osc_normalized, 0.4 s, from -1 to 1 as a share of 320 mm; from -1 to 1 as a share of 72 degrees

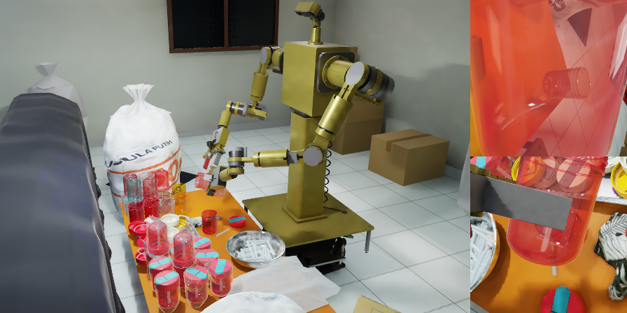R 477 -71 284, 48 59 -65, 35 -81 -47, 81. L 501 -37 220, 9 -87 -48, -31 -48 82, 69. Camera 989 1675 997, -32 -88 -34, -94 34 0

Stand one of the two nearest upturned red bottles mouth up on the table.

[0.007, -0.005, 0.007, -0.021, 0.043, 0.026, -1.00, 0.002, -0.001, 0.003, 0.028, -0.283, -0.149, -0.51]
